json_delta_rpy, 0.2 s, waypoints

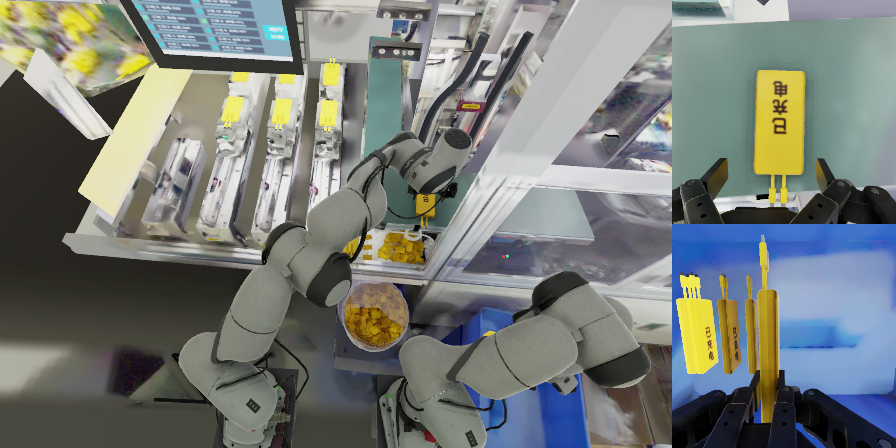R 131 -667 -100, 0 1 -100, -98 19 0, 18. L 605 -286 274, 19 -5 -98, -8 -100 4, 88. Camera -86 3 1206, 52 2 -85, 6 -100 2

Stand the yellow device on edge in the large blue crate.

{"right": {"position": {"x": -0.7, "y": -3.2, "z": -4.4}, "rotation": {"roll": -0.5, "pitch": -0.1, "yaw": 1.0}, "grip": 0.00}, "left": {"position": {"x": 1.3, "y": 0.4, "z": 0.1}, "rotation": {"roll": 0.0, "pitch": -0.2, "yaw": -0.3}}}
